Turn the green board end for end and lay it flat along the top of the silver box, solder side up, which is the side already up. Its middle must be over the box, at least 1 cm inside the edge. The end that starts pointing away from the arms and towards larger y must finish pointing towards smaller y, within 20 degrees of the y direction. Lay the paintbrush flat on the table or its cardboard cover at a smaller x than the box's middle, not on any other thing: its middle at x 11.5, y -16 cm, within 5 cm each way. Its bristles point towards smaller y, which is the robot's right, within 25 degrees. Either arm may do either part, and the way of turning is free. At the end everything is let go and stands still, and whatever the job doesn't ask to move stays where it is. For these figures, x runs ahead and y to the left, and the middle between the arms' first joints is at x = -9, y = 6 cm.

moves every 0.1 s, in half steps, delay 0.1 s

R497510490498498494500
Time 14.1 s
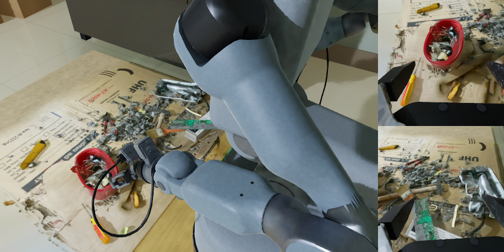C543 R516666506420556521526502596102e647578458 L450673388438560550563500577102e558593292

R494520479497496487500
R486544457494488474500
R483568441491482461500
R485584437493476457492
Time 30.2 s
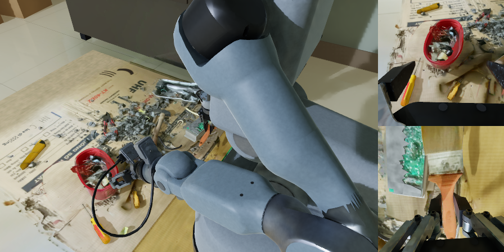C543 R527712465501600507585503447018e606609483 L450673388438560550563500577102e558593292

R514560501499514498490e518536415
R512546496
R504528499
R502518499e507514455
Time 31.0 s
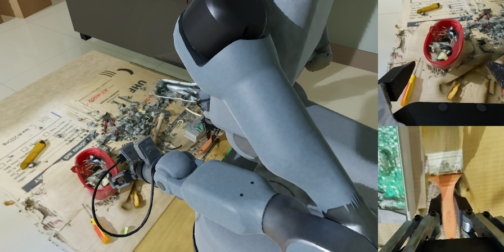C543 R528723466502600507581502442018e610616466 L450673388438560550563500577102e558593292

R502502496
R502500496
hold
hold
hold
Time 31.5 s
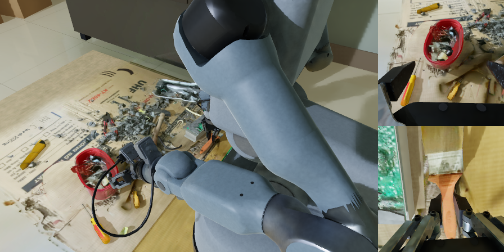C543 R529723465502600507581502442018e610616466 L450673388438560550563500577102e558593292

R499500498501500502522
R499500498501500502522
R500500500500500500519
R500500503500500500506
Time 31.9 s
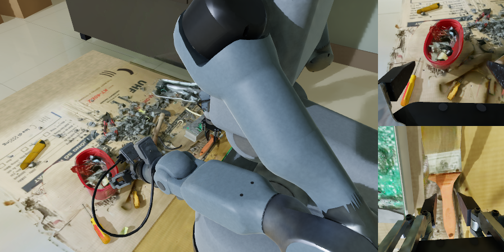C543 R529723465502600507581502442038e610616466 L450673388438560550563500577102e558593292

hold
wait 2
R498484501
R500468500
R497436500e519494485
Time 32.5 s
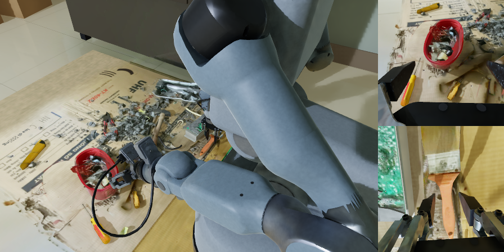C543 R528720465502600507581502442039e611615466 L450673388438560550563500577102e558593292

R499414498e524494478
R494418492
R493432495
R499462498e508500488
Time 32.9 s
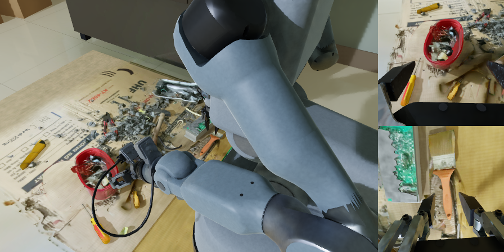C543 R528704465502600507581502442039e614614465 L450673388438560550563500577102e558593292

R499488498e504504479
R502500493
hold
hold
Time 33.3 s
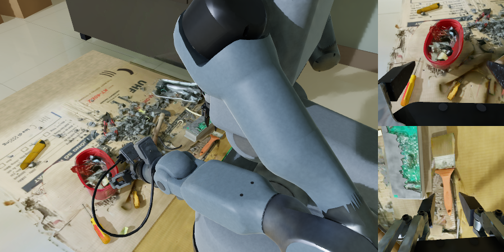C543 R528703465502600507581503442039e614614464 L450673388438560550563500577102e558593292

hold
hold
hold
hold
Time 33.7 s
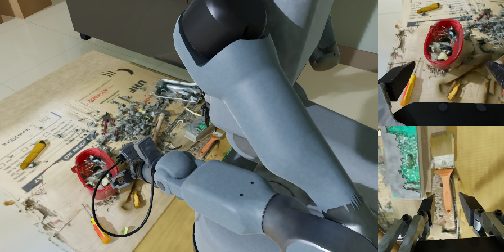C543 R528703465502600507581503442039e614614464 L450673388438560550563500577102e558593292

hold
hold
hold
hold
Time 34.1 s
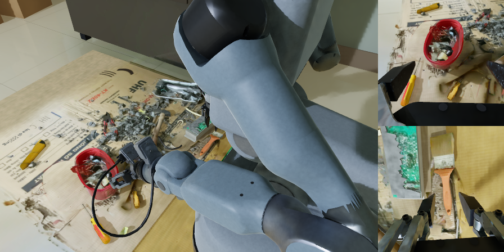C543 R528703465502600507581503442039e614614464 L450673388438560550563500577102e558593292

hold
hold
hold
hold
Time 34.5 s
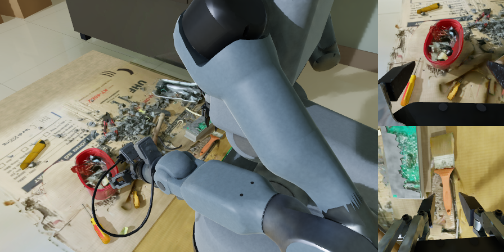C543 R528703465502600507581503442039e614614464 L450673388438560550563500577102e558593292

done
